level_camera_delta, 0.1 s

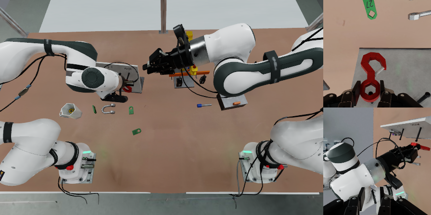R -58 479 341, -90 43 -4, 43 90 4, 30. L -212 735 427, 5 89 45, -99 0 11, 37. Camera 935, -1 93 36, 100 1 0

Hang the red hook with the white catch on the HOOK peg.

R500500500500500500501 L501501511500500499463
